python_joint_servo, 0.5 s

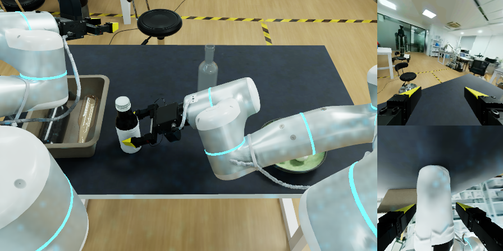R joints -57 38 -62 114 0 94 149, 645 186 75, 1 91 -42, -100 1 0, 81. L joints 88 70 24 109 -3 89 2, 925 252 257, 72 -63 -30, -60 -78 18, 82. Camera 44 17 789, 66 -2 -75, -1 -100 1
right.servo_j([-0.997, 0.655, -1.088, 1.987, -0.004, 1.636, 2.605])
right.gripper.move(0.081)
left.servo_j([1.532, 1.219, 0.423, 1.903, -0.044, 1.553, 0.039])
left.gripper.move(0.082)

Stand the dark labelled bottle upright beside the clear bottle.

right.servo_j([-0.980, 0.644, -1.099, 1.980, 0.000, 1.642, 2.606])
right.gripper.move(0.026)
